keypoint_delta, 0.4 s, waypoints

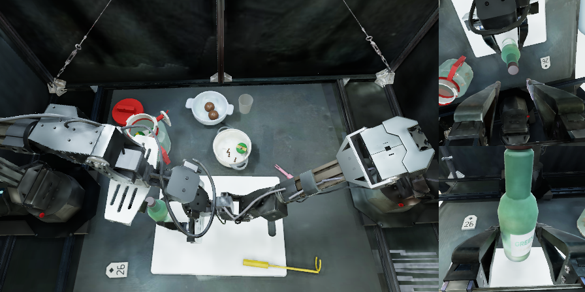R -152 696 157, -98 22 1, 1 0 100, 46. L -154 535 159, 0 100 0, -21 0 -98, 36. Camera 811, -1 90 44, 100 1 0

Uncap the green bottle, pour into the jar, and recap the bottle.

R500499500500499546499500454 L499521499500499495502499504
